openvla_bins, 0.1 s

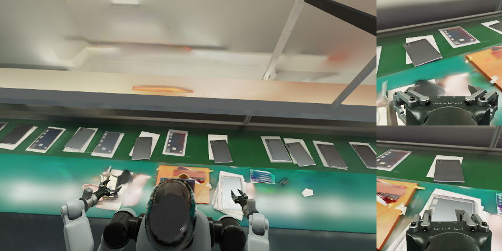R 329 459 1117, -13 -20 97, 99 -9 12, 49. L -503 403 1102, 34 -15 93, 90 35 -27, 102. Camera 1274, 2 -67 -74

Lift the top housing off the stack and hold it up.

143 133 138 127 133 134 18 128 128 128 128 128 128 255
